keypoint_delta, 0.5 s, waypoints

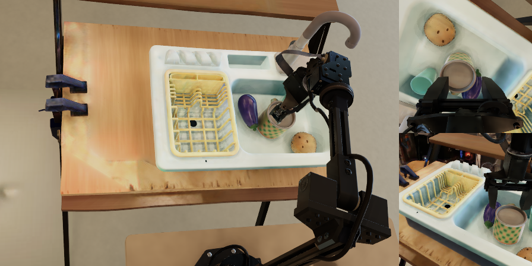R 339 633 343, -2 100 -3, -81 -4 -59, 49. Camera 757, 23 89 39, 97 -25 0

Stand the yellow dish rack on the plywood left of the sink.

R336501529524497471489502536
